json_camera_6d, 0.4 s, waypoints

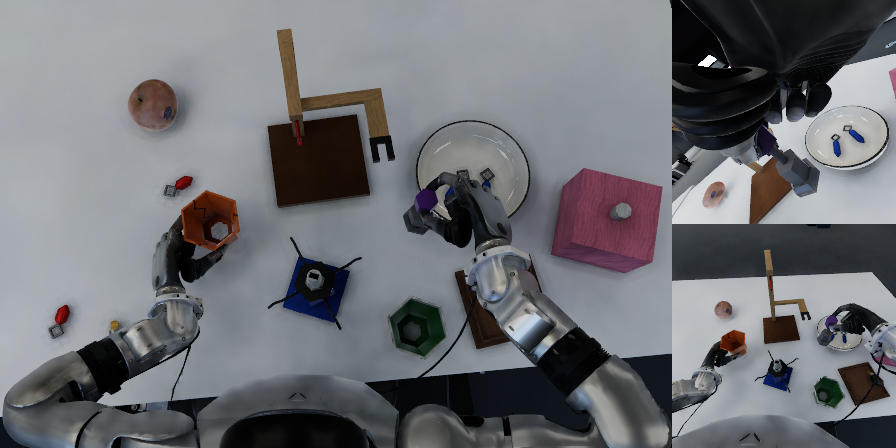R 119 -27 794, -69 -6 72, -30 93 -21, 25, tips -12 -78 136, -11 -115 134, 0 -77 86, 15 -79 83, 27 -83 74. L -190 18 930, 68 -41 61, -64 -74 22, 53, tips -4 65 136, -6 132 132, 6 81 79, 21 84 75, 35 84 71. Camera 956, 0 -26 -97
{"right": {"position": [0.119, -0.027, 0.794], "rotation": [0.653, 0.362, 0.665, -0.302, 0.930, -0.211], "gripper": 0.025, "thumb": [-0.012, -0.078, 0.136], "index": [-0.011, -0.115, 0.134], "middle": [0.000, -0.077, 0.086], "ring": [0.015, -0.079, 0.083], "little": [0.027, -0.083, 0.074]}, "left": {"position": [-0.190, 0.018, 0.930], "rotation": [-0.363, 0.536, 0.763, -0.638, -0.739, 0.216], "gripper": 0.053, "thumb": [-0.004, 0.065, 0.136], "index": [-0.006, 0.132, 0.132], "middle": [0.006, 0.081, 0.079], "ring": [0.021, 0.084, 0.075], "little": [0.035, 0.084, 0.071]}}

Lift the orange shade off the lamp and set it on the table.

{"right": {"position": [0.119, -0.027, 0.794], "rotation": [0.653, 0.363, 0.665, -0.302, 0.930, -0.211], "gripper": 0.012, "thumb": [-0.012, -0.077, 0.136], "index": [-0.011, -0.114, 0.134], "middle": [0.000, -0.077, 0.086], "ring": [0.015, -0.079, 0.083], "little": [0.027, -0.083, 0.074]}, "left": {"position": [-0.195, 0.023, 0.934], "rotation": [-0.378, 0.544, 0.749, -0.642, -0.737, 0.212], "gripper": 0.040, "thumb": [-0.004, 0.065, 0.136], "index": [-0.006, 0.132, 0.132], "middle": [0.006, 0.081, 0.079], "ring": [0.021, 0.083, 0.075], "little": [0.035, 0.084, 0.071]}}
